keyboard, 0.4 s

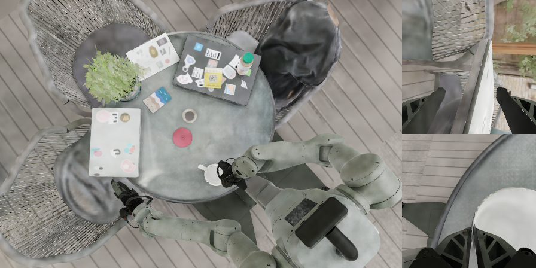R 91 1153 -143, -34 85 -41, -69 7 72, 4. L -378 1205 -151, -70 34 63, -26 -94 22, 61. Camera 1230, 0 100 6, 100 0 0

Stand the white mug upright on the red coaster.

R> r7 x4
